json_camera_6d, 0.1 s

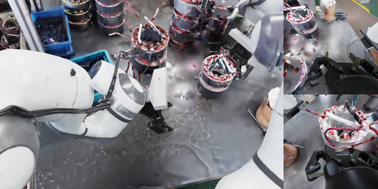R 316 -74 1050, -55 73 42, -62 -69 38, 88. L 100 81 906, 67 41 62, -3 85 -52, 88. Camera 884, 4 -52 -85
{"right": {"position": [0.316, -0.074, 1.050], "rotation": [-0.563, 0.050, -0.825, -0.621, -0.685, 0.382], "gripper": 0.088}, "left": {"position": [0.100, 0.081, 0.906], "rotation": [0.744, -0.329, -0.582, -0.033, 0.851, -0.524], "gripper": 0.088}}

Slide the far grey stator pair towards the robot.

{"right": {"position": [0.295, -0.051, 1.033], "rotation": [-0.541, 0.043, -0.840, -0.640, -0.669, 0.378], "gripper": 0.088}, "left": {"position": [0.100, 0.080, 0.906], "rotation": [0.744, -0.329, -0.581, -0.033, 0.851, -0.524], "gripper": 0.088}}
